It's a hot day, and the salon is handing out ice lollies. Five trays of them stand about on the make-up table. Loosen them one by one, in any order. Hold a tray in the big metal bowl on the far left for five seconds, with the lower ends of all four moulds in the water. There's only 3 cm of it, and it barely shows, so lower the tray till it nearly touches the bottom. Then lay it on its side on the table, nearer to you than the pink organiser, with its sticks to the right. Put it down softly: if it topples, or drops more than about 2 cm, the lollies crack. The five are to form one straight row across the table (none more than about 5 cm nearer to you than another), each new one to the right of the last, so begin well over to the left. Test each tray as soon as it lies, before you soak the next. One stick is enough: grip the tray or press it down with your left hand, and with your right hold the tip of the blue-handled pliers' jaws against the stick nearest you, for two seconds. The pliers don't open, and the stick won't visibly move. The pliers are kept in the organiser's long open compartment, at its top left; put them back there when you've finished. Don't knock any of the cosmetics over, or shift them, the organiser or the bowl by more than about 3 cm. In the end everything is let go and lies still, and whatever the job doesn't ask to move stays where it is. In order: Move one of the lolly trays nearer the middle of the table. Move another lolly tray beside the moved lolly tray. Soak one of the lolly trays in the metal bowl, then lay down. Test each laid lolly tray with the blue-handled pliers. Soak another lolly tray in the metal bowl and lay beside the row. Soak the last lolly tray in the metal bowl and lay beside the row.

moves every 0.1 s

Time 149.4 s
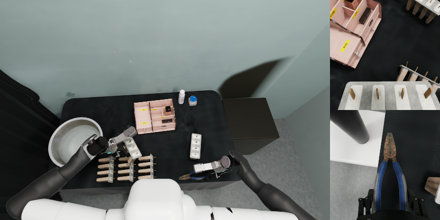C562 R551784288459591493484501599065e618691231 L443759321534592520551500414062e366689250

L530503490497506505490
L538502487497508505490
L525501491498506503490
L524501491498506503490
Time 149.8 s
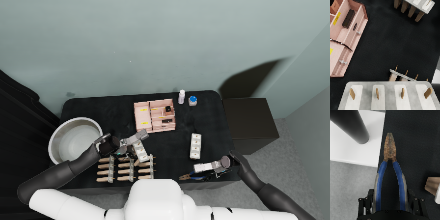C562 R551784288459591493484501599065e618691231 L455760317530594514544500410062e371690262

L529501490498507505490
L537501488498509505490
L521501494500506505490
L521502494499506505490e520482527
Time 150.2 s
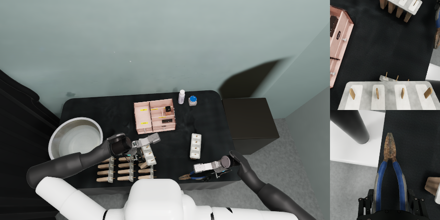C562 R551784288459591493484501599065e618691231 L466760313525596509536499407062e378686275

L528505491498507506490e528481534
L534505490499509506490
L520504495500506504490
L519509494499506505490e527485522
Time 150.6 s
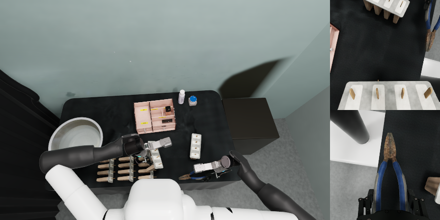C562 R551784288459591493484501599065e618691231 L477762309520598505528500404062e389681287

L524515492498507506490e538481528
L528517491499509507490
L525522492499508507490
L524527491499508507490
